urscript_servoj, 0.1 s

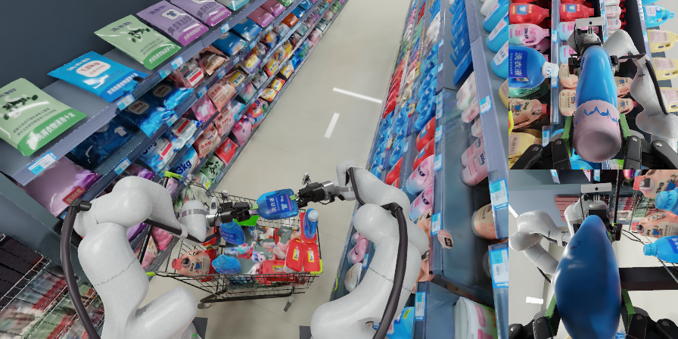R joints -28 59 22 -84 48 77 -47, 550 -136 1145, -41 91 0, 0 0 -100, 68. L joints 40 44 -39 -131 -89 113 79, 504 20 1133, 24 -97 6, -1 6 100, 53. Camera -77 6 2151, 63 3 -78, 7 -100 2
servoj([-0.4899, 1.0295, 0.3881, -1.4590, 0.8342, 1.3441, -0.8288]) # right
rq_move(58) # right
servoj([0.6929, 0.7630, -0.6856, -2.2844, -1.5540, 1.9702, 1.3782]) # left
rq_move(100) # left

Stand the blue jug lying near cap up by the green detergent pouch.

servoj([-0.4880, 1.0251, 0.3866, -1.4635, 0.8340, 1.3466, -0.8309]) # right
rq_move(178) # right
servoj([0.6890, 0.7689, -0.6859, -2.2769, -1.5640, 1.9657, 1.3835]) # left
rq_move(218) # left
